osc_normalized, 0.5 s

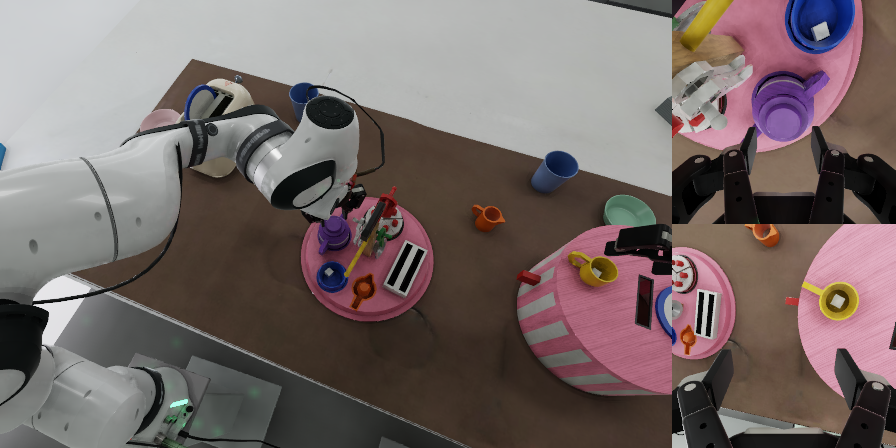R 483 -342 349, 22 24 -94, 7 -97 -24, 78. L 493 140 123, 1 1 -100, -65 76 0, 52. Camera 151 -4 859, 40 16 -90, 36 -93 -1

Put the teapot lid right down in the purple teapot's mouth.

[0.000, 0.000, 0.000, 0.000, 0.000, 0.000, -0.78, -0.002, 0.003, -0.029, 0.000, 0.000, 0.000, -0.17]
